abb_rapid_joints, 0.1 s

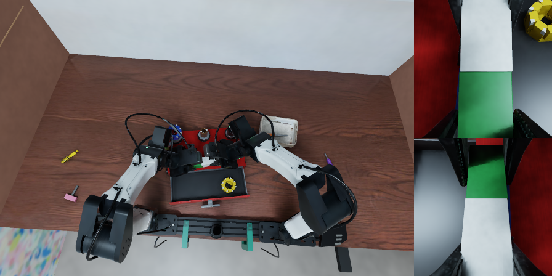R joints 34 98 58 -30 -40 -61, 235 37 104, -13 68 -72, 98 19 1, 30. L joints -10 75 36 -34 39 64, 221 110 92, 13 -65 -75, -98 -20 0, 30. Camera -15 52 931, 38 1 -92, 7 -100 1
T_ROB_R: MoveAbsJ [34.0,97.5,57.9,-29.9,-40.1,-61.0], vmax, fine, tool0;
T_ROB_R: g_MoveTo 29.5;
T_ROB_L: MoveAbsJ [-10.4,75.3,35.9,-33.9,39.3,64.1], vmax, fine, tool0;
T_ROB_L: g_MoveTo 30.0;

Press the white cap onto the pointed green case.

T_ROB_R: MoveAbsJ [34.5,97.9,58.3,-29.5,-40.8,-60.6], vmax, fine, tool0;
T_ROB_R: g_MoveTo 0.3;
T_ROB_L: MoveAbsJ [-10.4,75.1,35.8,-33.6,40.1,63.8], vmax, fine, tool0;
T_ROB_L: g_MoveTo 0.0;
